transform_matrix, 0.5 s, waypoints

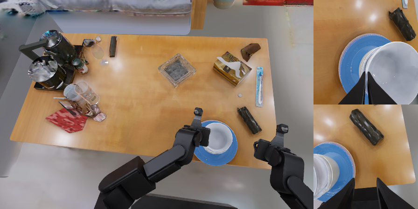R 553 -242 142, 44 9 -89, -17 -97 -19, 35. L 591 -26 121, 36 -39 -85, -21 -92 33, 3. Base. Camera 385 51 932, 36 15 -92, 12 -99 -11
right matrix: 0.879 -0.174 0.444 0.553 -0.239 -0.967 0.093 -0.242 0.413 -0.188 -0.891 0.142; gripper: 0.035
left matrix: 0.909 -0.209 0.361 0.591 -0.058 -0.920 -0.387 -0.026 0.413 0.331 -0.848 0.121; gripper: 0.003
base: 0.000 0.000 0.000

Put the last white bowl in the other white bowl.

right matrix: 0.879 -0.175 0.444 0.553 -0.239 -0.966 0.093 -0.242 0.413 -0.188 -0.891 0.142; gripper: 0.036
left matrix: 0.915 -0.203 0.349 0.587 -0.053 -0.918 -0.393 -0.027 0.400 0.341 -0.851 0.116; gripper: 0.000
